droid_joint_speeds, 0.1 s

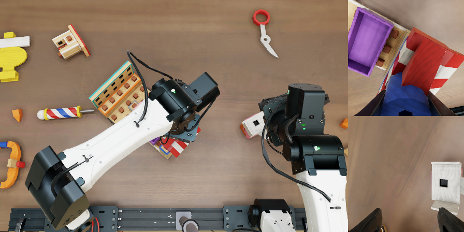R joints 0 56 55 -54 0 68, 258 -248 204, 57 -1 -82, -77 -36 -53, 55. L joints -50 103 90 -74 0 -36, 221 -16 149, 4 -4 -100, -25 -97 3, 36. Camera 32 -2 896, 29 -1 -96, 0 -100 1

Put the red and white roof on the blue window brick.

[0.00, 0.00, 0.00, 0.00, 0.00, 0.00, 0.42, -0.01, 0.01, 0.01, 0.00, 0.01, 0.01, 0.78]
